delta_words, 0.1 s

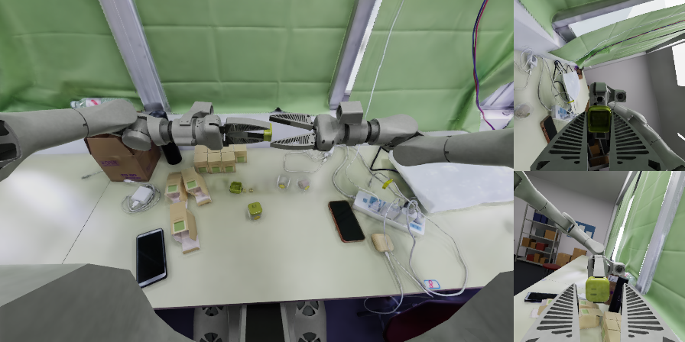R 52 343 460, -100 0 0, 0 -26 96, 77. L 23 346 460, 100 0 0, 0 -97 -26, 39. Base. Head 0 48. Camera 619, 1 74 67, 100 -1 0

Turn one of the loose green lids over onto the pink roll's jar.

R left 4 near 1 tipaway 0 close 4 L right 0 tipaway 0 close 5 B500500500 E500500
